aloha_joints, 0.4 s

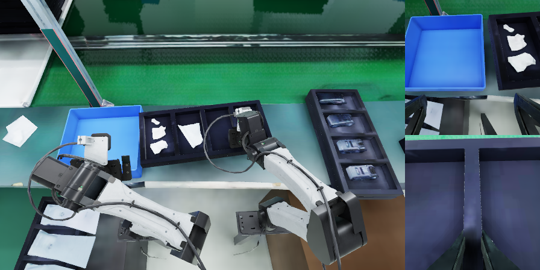R joints 20 64 38 -19 8 11, 306 -122 130, 70 11 -71, 11 -99 -4, 16. L joints 66 43 63 -84 38 55, 148 285 257, 71 6 -70, 5 -100 -4, 98. Camera -127 36 859, 50 -3 -86, -5 -100 1
[1.152, 0.758, 1.108, -1.461, 0.668, 0.951, 1.00, 0.356, 1.114, 0.656, -0.339, 0.140, 0.197, 0.17]

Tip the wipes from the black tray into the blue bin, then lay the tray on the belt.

[1.152, 0.758, 1.108, -1.461, 0.668, 0.951, 1.00, 0.462, 1.180, 0.788, -0.322, 0.203, 0.248, 0.00]
